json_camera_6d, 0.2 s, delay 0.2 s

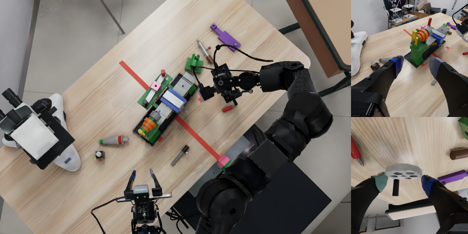R 191 -122 1408, 18 -5 98, -45 -89 4, 58. L -102 169 1176, -8 -88 47, 100 -8 2, 44. Camera 1402, 0 -23 -97
{"right": {"position": [0.191, -0.122, 1.408], "rotation": [-0.874, 0.449, 0.188, -0.450, -0.892, 0.037], "gripper": 0.058}, "left": {"position": [-0.102, 0.169, 1.176], "rotation": [-0.025, -0.470, -0.882, 0.996, -0.084, 0.017], "gripper": 0.044}}

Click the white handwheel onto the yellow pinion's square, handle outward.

{"right": {"position": [0.181, -0.092, 1.392], "rotation": [-0.972, 0.237, -0.007, -0.237, -0.971, 0.031], "gripper": 0.046}, "left": {"position": [-0.102, 0.169, 1.176], "rotation": [-0.023, -0.470, -0.882, 0.996, -0.084, 0.019], "gripper": 0.044}}
